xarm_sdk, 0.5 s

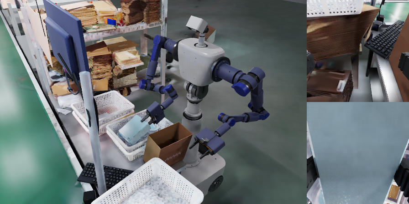R 475 30 215, 92 5 -40, 39 3 92, 61. L 374 421 227, 94 -2 -35, -2 -100 0, 82. Camera 1080 1033 1188, -46 -68 -56, -83 56 0
right.set_servo_cartesian([474.8, 29.7, 214.6, 113.3, 0.7, 93.2])
right.set_gripper_position(634)
left.set_servo_cartesian([374.4, 420.9, 227.1, 179.5, -69.5, -0.4])
left.set_gripper_position(849)

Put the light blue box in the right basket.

right.set_servo_cartesian([489.9, -33.9, 324.0, 119.1, -4.2, 86.7])
right.set_gripper_position(212)
left.set_servo_cartesian([374.3, 419.0, 228.8, 179.2, -69.7, -0.1])
